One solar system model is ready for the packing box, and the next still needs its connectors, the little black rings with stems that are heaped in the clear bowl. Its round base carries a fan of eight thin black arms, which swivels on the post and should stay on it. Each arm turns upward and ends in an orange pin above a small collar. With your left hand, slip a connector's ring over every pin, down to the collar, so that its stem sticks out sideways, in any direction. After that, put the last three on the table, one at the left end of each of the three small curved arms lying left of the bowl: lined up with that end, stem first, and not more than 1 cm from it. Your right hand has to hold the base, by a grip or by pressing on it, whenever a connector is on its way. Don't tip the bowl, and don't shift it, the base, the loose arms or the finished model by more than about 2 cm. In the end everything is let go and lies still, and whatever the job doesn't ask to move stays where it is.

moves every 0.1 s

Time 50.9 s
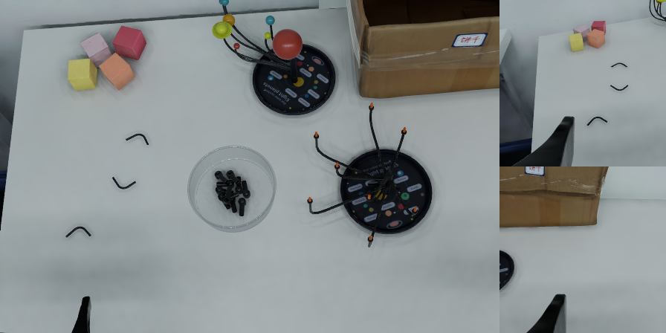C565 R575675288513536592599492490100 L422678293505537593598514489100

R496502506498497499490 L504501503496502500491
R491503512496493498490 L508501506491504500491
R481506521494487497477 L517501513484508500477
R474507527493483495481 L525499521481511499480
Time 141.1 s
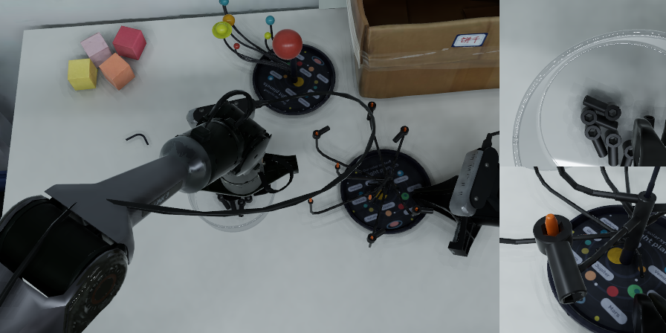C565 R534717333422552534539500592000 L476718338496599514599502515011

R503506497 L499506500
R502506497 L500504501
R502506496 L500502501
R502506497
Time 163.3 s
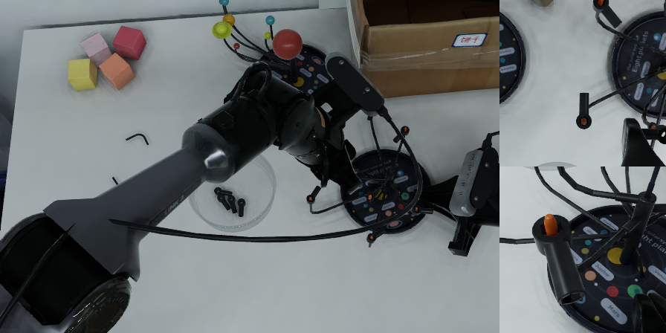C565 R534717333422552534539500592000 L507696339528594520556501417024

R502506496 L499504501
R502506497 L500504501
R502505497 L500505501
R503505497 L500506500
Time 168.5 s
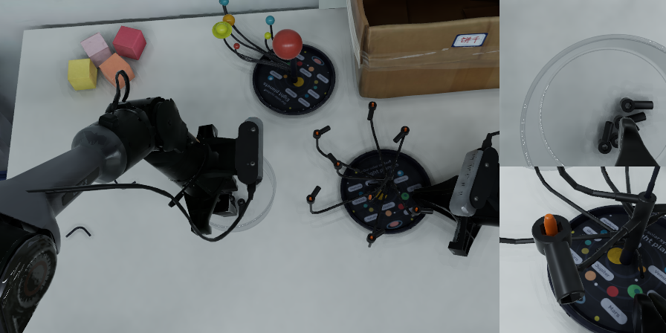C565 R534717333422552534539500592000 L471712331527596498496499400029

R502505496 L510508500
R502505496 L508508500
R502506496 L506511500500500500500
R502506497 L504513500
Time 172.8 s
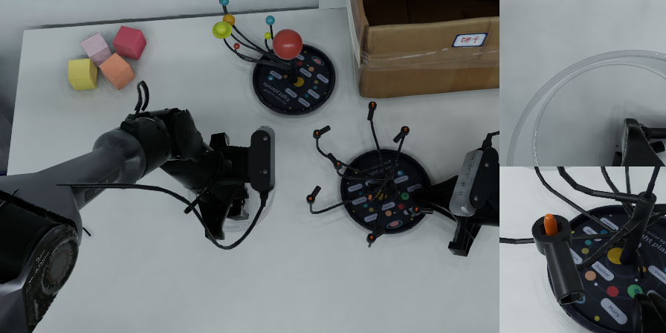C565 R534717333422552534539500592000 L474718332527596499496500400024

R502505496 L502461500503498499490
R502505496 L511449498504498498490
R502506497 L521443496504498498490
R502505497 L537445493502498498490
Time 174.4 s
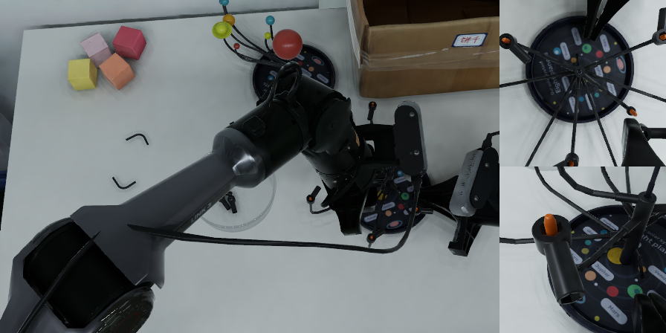C565 R534717333422552534539500592000 L515694324527596499498499400024

R502506496 L500496502
R502506496 L500496502
R502505497 L500497501
R502505497
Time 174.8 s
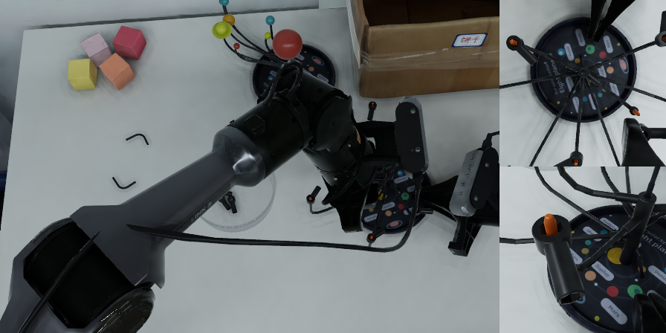C565 R534717333422552534539500592000 L515693325527596500498500400024

R502505497
R503506497
R503506497
R502505497 L502499499
R502505496 L504500499
R502506496 L505500499
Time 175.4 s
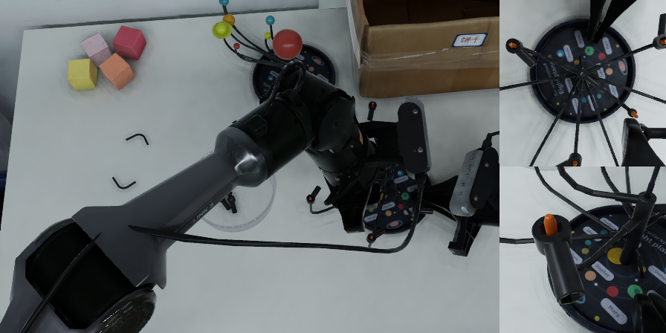C565 R534717333422552534539500592000 L516693325527596500498500400024

R502506497 L505500499
R502505497 L503500499
R502505497 L502501499
R502505497 L501506500
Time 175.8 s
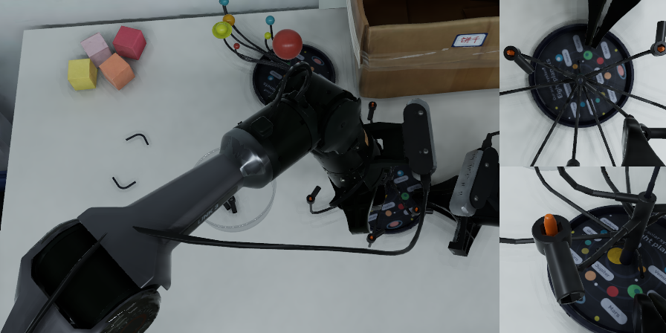C565 R534717333422552534539500592000 L517693324527596500498500400024

R503505497 L501511500
R503506497 L500509500
R502505497 L500507500
R502505496 L501504501
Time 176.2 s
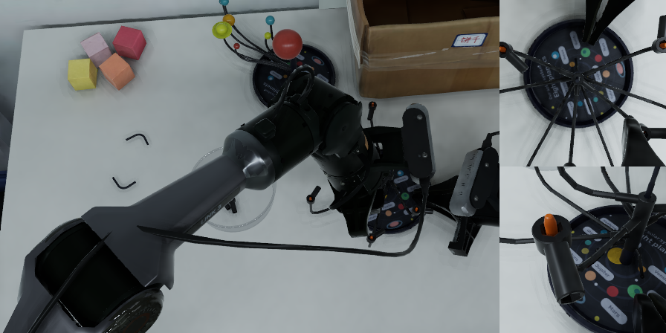C565 R534717333422552534539500592000 L516695324526597499498499400024

R502506496 L501502501
R502506497 L501502501
R502505497 L501502501
R502505496 L501502500
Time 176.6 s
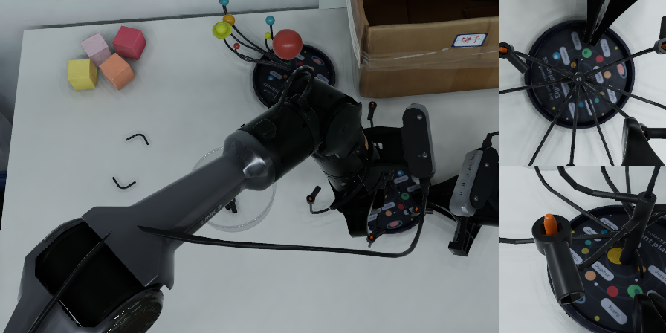C565 R534717333422552534539500592000 L517695324526596499498500400024

R503506497
R503506497
R502505497
R502505496
R502506496 L500497500
R502506497 L501494501
R502505497 L501493501
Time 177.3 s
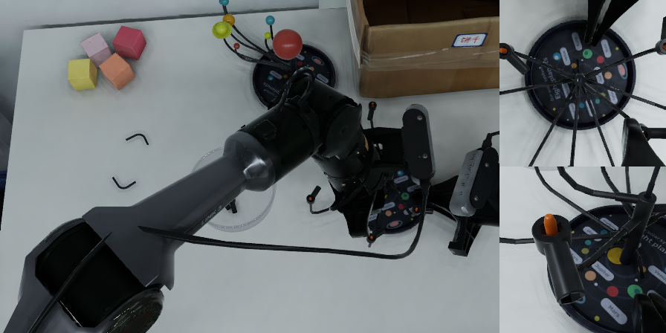C565 R534717333422552534539500592000 L517695324527596500498500400024

R502505497 L500491501
R502506497 L499493500
R503506497 L499494500
R503506497 L499500500
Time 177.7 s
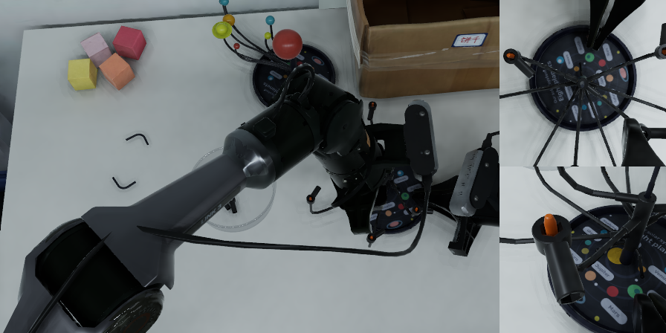C565 R534717333422552534539500592000 L517694325527596500498501400024

R502505497 L499506500
R502505496 L499506499
R502506496 L499504500
R502506497 L499502500
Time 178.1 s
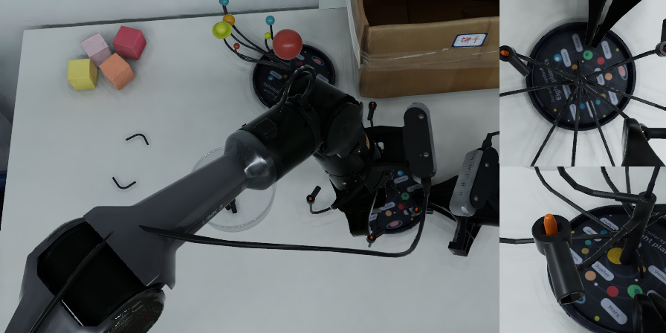C565 R534717333422552534539500592000 L517695324526596499498500400024

R502505497
R502505496
R502506497
R503506497
R503505497
R502505497 L500501501
R502506496 L500502501
R502506496 L500504501
R502505497 L500505500
R502505497 L499507500
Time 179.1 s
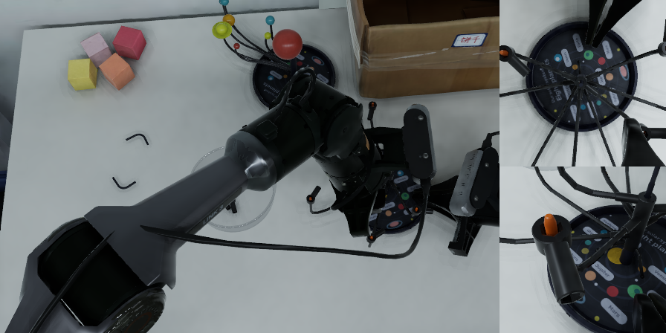C565 R534717333422552534539500592000 L517696324526596500498500400024

R502506497 L500507500
R503506497 L500507500
R503505497 L500507500
R502505497 L500506500
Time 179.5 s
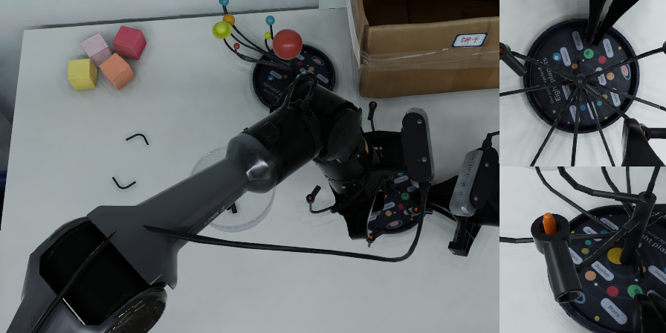C565 R534717333422552534539500592000 L517698324526596500498500400024

R502506496 L500504500
R502505496 L500502500
R502505497
R502506496
R502505496
R502505497
R502506497
R503506497
R503505497
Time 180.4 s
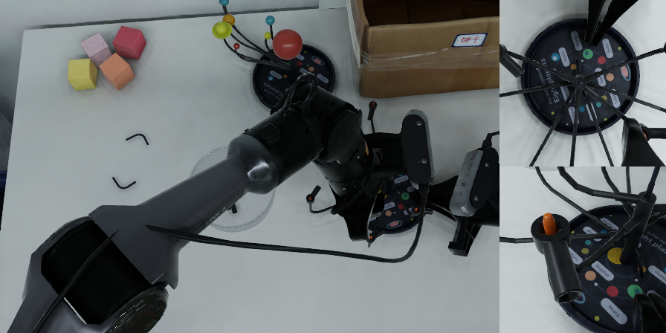C565 R534717333422552534539500592000 L517699324526596499498500400024

R502505497 L500500500500500500514
R502505496 L500500500500500500508
R502506496 L500493500500500500505
R502506497 L500486500
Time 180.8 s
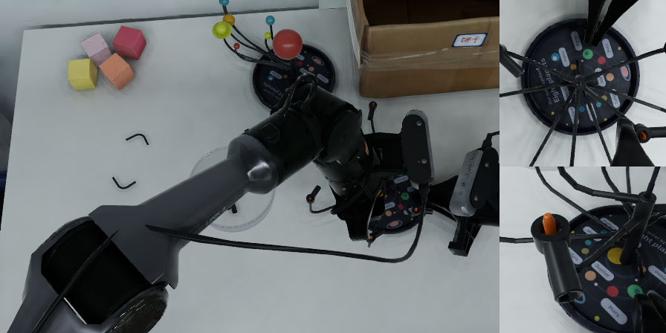C565 R534717333422552534539500592000 L517699324527596500498500400032

R502505497 L491481503498492501500
R503505497 L481477505497484501500
R503505497 L468481509494471502500
R502506496498500498500 L460485513493462503500
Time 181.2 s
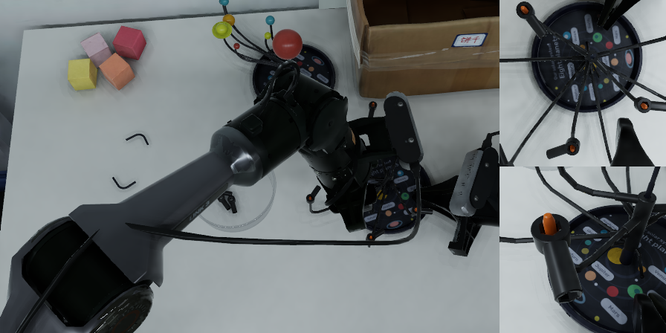C565 R534717333422552534539500592000 L513695325526597500512496401032

R502505496 L456492514492455504482
R502505496 L456496513491452505482
R502505497 L458498512492450504491
R502506497 L460498512492449503500
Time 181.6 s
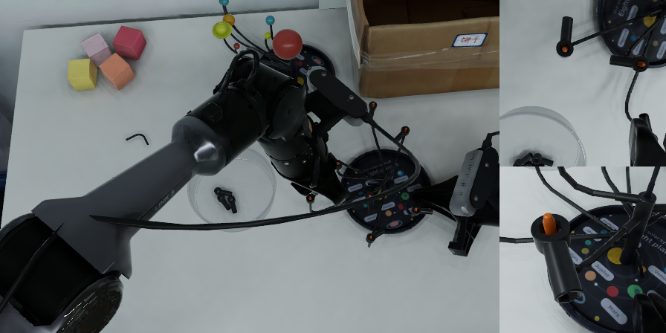C565 R534717333422552534539500592000 L498695330519598502567489426015

R502505496 L462499511493449503500
R502505497 L463500512494449503500
R502506497 L463502512495449503500
R503506497 L463503512496449503500
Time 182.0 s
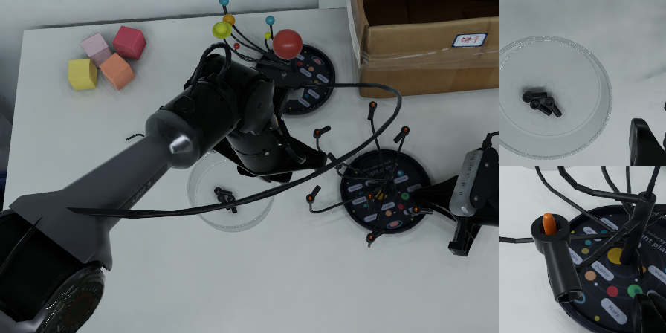C565 R534717333422552534539500592000 L487697333512599503597489477015

R503505497 L462506513497449503500
R502505497 L463508514498449503500
R502505496 L466512513498453504500
R502505497 L468516512498456504500
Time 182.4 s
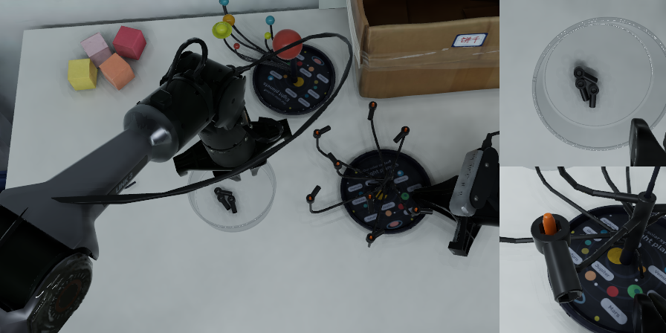C565 R534717333422552534539500592000 L476701337505600504594494532015

R502506497 L474522509497464505500
R502506496 L479526507496470505500
R503505497 L487523504497480505500
R503505497 L493516504499487504500
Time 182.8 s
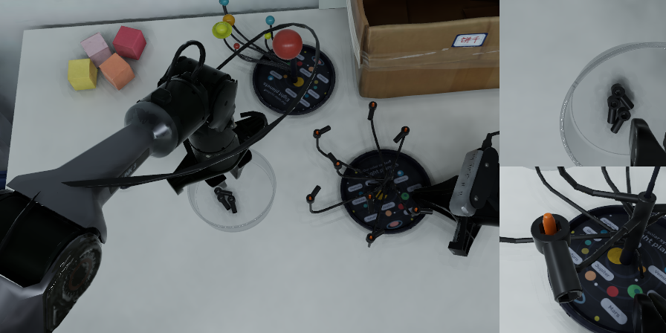C565 R534717333422552534539500592000 L470709338499600499579501561015

R502506496 L496507505501494503500
R502505496 L498500505502497502500
R502505496 L499498505
R502506497 L500497505
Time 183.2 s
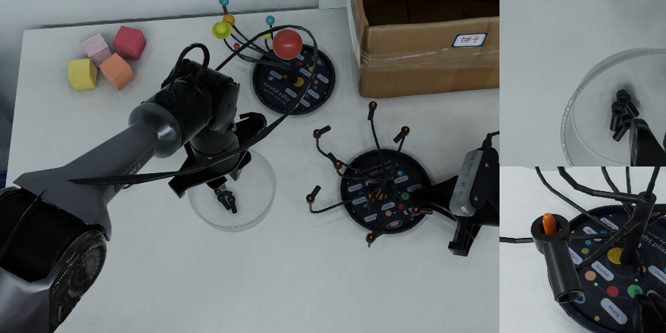C565 R534717333422552534539500592000 L470711339498600499577502564015

R502506496 L500497504
R502505496 L499498504
R502505496 L499498502
R502506497
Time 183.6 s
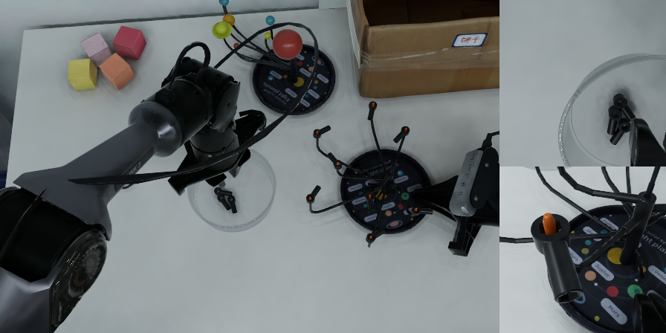C565 R534717333422552534539500592000 L469710340497600501577502564015

R502505497
R502505497
R502506496
R502506497
R502505497
R503505497 L496503499
R503505497 L492507497
R502505497 L490511496
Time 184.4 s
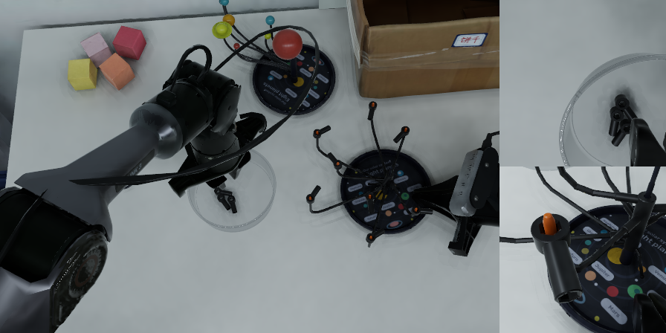C565 R534717333422552534539500592000 L469712339496600501577502564015

R502506496 L489513496
R502506497 L490512498
R502505497 L491512499
R502505497 L493510500
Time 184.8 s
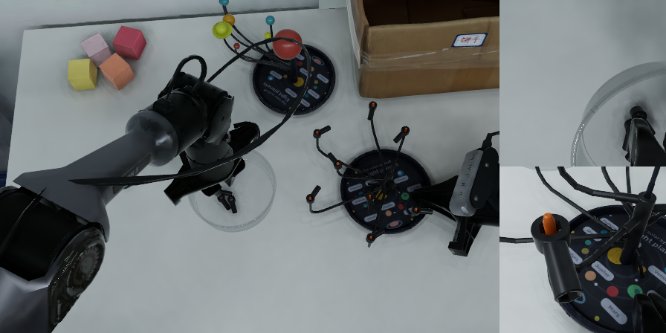C565 R534717333422552534539500592000 L467715338497600501576502564015

R503505497 L495509500
R503506497 L495508499
R502505497 L496506498
R502505496 L496505498
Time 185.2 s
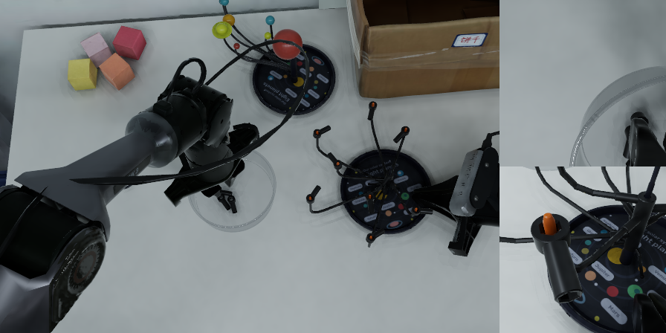C565 R534717333422552534539500592000 L467716339497600502577501564015

R502505496 L496504498
R502505497 L496504498
R502505496 L496504498
R502505496 L496503498
R502506497 L497502499
R502505497
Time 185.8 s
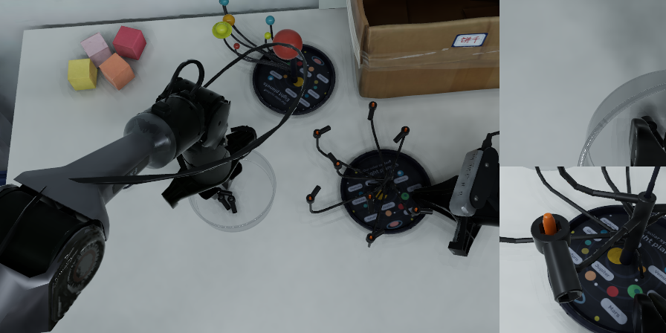C565 R534717333422552534539500592000 L466717338497600501577502564015

R502505497
R503505497
R503505497
R502505497 L500502500
R502505496 L499505501
R502505496 L499506501
R502505497 L500506500
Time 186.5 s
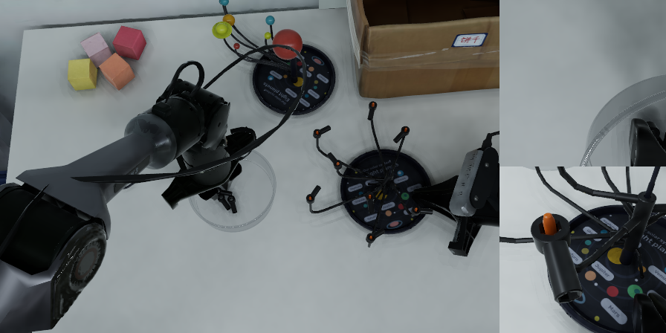C565 R534717333422552534539500592000 L466718338497600501577502564015

R502505496 L500504500
R502505497
R502505497
R502505496
R503505497
R503506497
R502506496
R502505496
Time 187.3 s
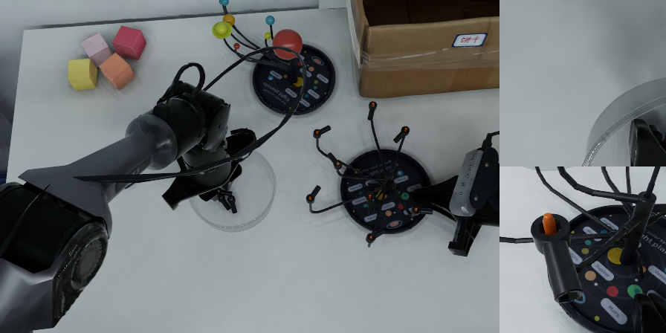C565 R534717333422552534539500592000 L466719338497600501577502564015

R502505496 L500500500500501500486
R502506497 L500500500500501499486
R502505496 L500500500500501500492
R502505496 L500500500500500500492
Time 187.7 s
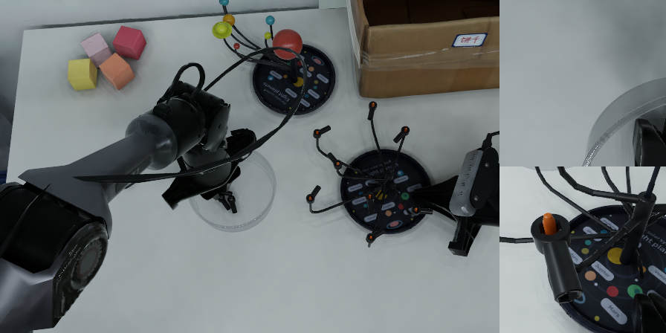C565 R534717333422552534539500592000 L466719338497600501577502563010

R502506497 L500500500500499500492
R502506497
R503505497
R503505497
R502505497
R502506496
R502505496
R502505497
R502506496
R502506496 L500492499
R502505497 L500485499
R502506497 L498472499502499498492
R503506497 L496459500505498497492
R503505497 L484449497507493496492
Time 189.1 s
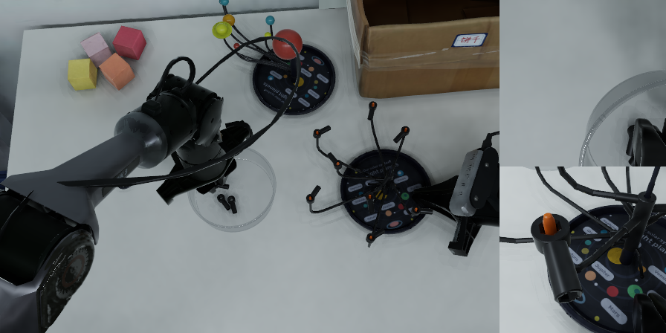C565 R534717333422552534539500592000 L465712339499600505576498565010

R502505497 L473446494508488495492
R502506496 L457453489507481495492
R502506496 L446459487507477495492
R502505497 L438471486506473496492
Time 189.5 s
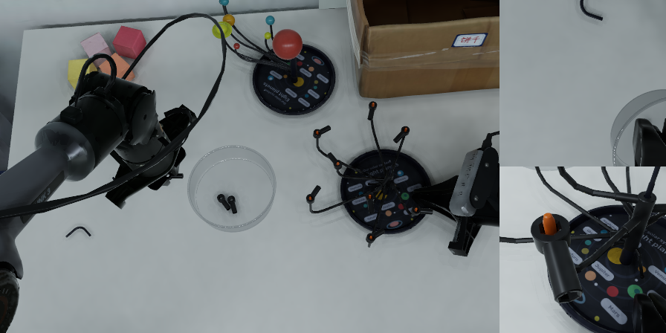C565 R534717333422552534539500592000 L452699336500599511564491576010

R502505497 L436480486505470496492
R502506497 L435490487504468496492
R502506496 L434497487502467497492
R503505497 L436508487500467497492
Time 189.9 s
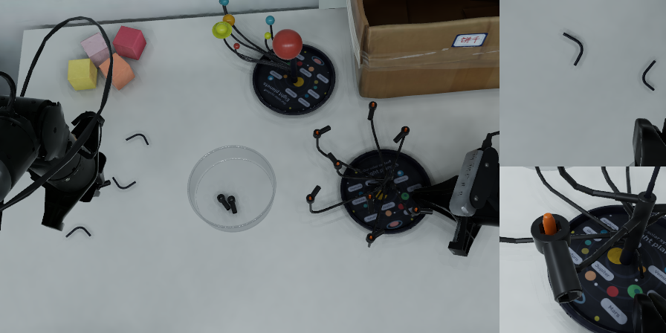C565 R534717333422552534539500592000 L429695332498599514532488594010

R503505497 L438516487498468497492
R502505497 L448525489495473497492
R502505496 L458533491493477497492
R502505496 L473536494491484498492
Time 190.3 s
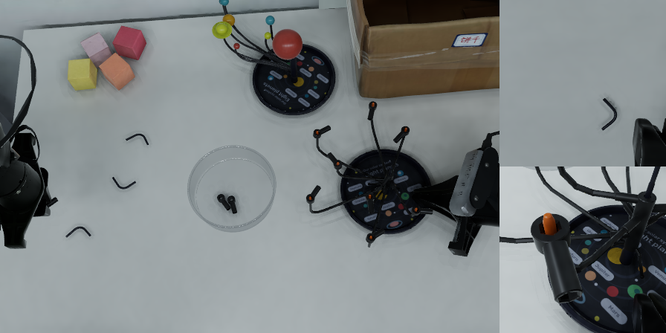C565 R534717333422552534539500592000 L408704328496600505497494600010

R502505497 L485534496492489498492
R502506496 L493525500494493498492
R502505497 L497516503497496498492
R502505497 L498507505
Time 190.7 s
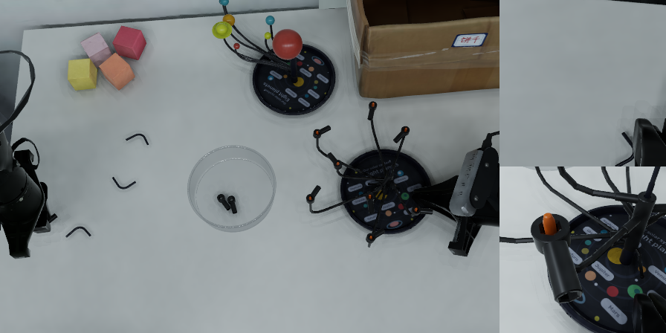C565 R534717333422552534539500592000 L405713326497600497490503599010

R502505497 L500502505
R503505497 L501499505
R503505497 L501498504
R502505497 L501498504
R502505496 L501498504
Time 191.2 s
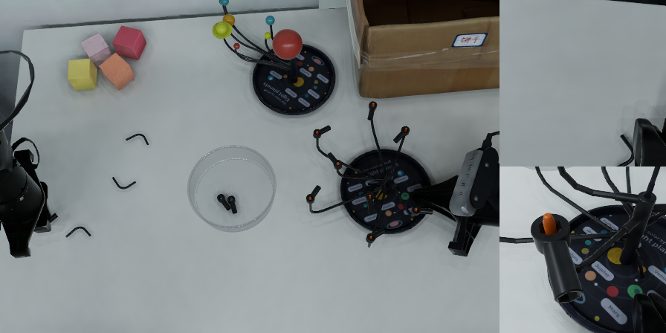C565 R534717333422552534539500592000 L405714327497600497489503599010

R502505496 L501499503
R502506497
R502506497
R502505497
R503505497
R503505497 L500501497
R502506496 L500502494500499501492
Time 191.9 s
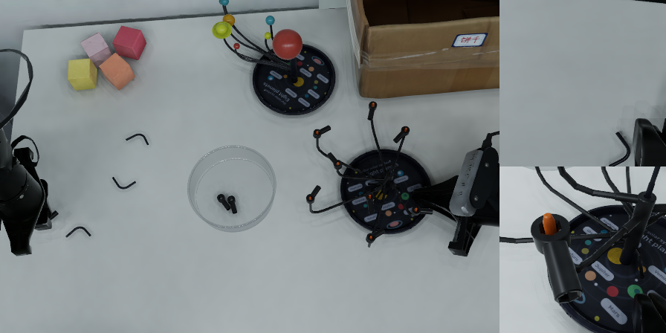C565 R534717333422552534539500592000 L405713327498600498488502599009

R502506496 L501503489
R502505496 L501504485499498501492
R502505497 L501503485
R502505496 L501503486
